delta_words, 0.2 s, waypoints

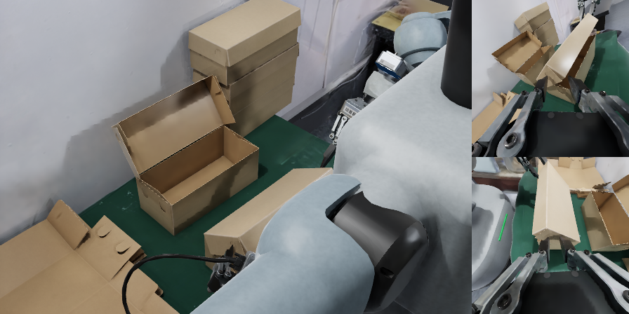R 173 755 818, -56 70 -43, -71 -15 69, 21. L 11 764 624, 7 32 95, 90 39 -20, 40. Camera 888, 0 66 75, 100 0 0

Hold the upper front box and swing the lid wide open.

R left 2 up 4 away 4 tipnear 2 tipright 2 open 1 L up 9 away 4 tipaway 1 close 4
